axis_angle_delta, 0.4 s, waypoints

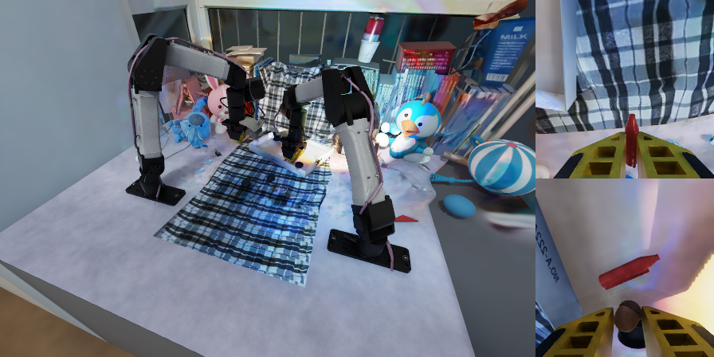R 310 -55 23, -11 4 -99, 90 -43 -11, 21. L 270 146 89, 0 1 -100, -98 17 0, 7. Camera -417 -215 532, 73 26 -63, 33 -94 -1

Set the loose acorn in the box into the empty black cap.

right position: -0.1 -0.4 1.5; rotation: -0.38 -0.90 -0.23 0.3; gripper: 0.9
left position: 0.0 0.0 0.0; gripper: 0.0
